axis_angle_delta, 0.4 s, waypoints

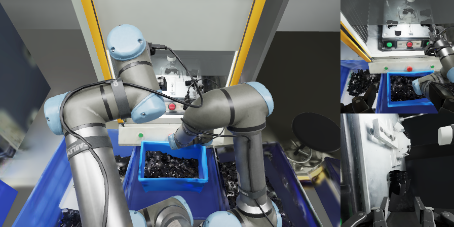R 713 -122 47, 96 10 -25, 26 -10 96, 48. L 381 104 345, 48 -3 -88, -3 -100 2, 87. Camera -139 20 844, 64 0 -77, 0 -100 1

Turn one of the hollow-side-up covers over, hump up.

right position: 0.3 0.9 0.0; rotation: -0.89 -0.14 0.44 51.1; gripper: 0.7
left position: 0.0 0.0 0.0
